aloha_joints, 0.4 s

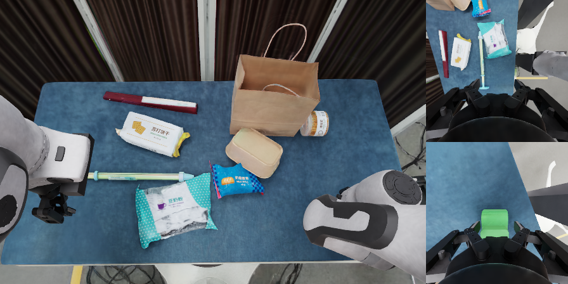R joints -2 4 -15 -167 6 170 49, 309 -353 37, -2 1 -100, -90 44 2, 82. L joints 0 -41 0 -154 1 112 45, 328 252 316, 0 2 -100, -100 1 0, 85. Camera 190 -12 869, 39 -1 -92, 0 -100 1
[-0.002, -0.720, -0.001, -2.683, 0.015, 1.963, 0.791, 1.00, -0.033, 0.065, -0.264, -2.920, 0.096, 2.962, 0.857, 0.97]

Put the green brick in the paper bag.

[-0.002, -0.720, -0.001, -2.683, 0.015, 1.963, 0.791, 1.00, -0.037, 0.091, -0.246, -2.916, 0.135, 3.001, 0.831, 0.58]
